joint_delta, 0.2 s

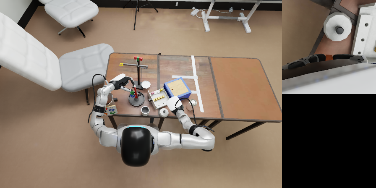R joints 12 -103 45 -35 -33 19 -13, 271 -231 60, 9 -6 -99, 89 46 5, 13, tips -19 122 166, -20 145 170, -20 111 95, -39 113 88, -57 125 83. L joints -21 36 -11 2 7 13 -46, 378 55 165, -20 -78 -59, 96 -28 5, 27, tips 5 115 170, 5 155 172, 13 112 98, 34 115 95, 53 125 92. Camera -173 -20 1067, 49 1 -87, 4 -100 0

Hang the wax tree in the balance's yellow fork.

R469449467544645371466496t500500500i500500500l500500500 L500500500500500500500503t500500500i500500500
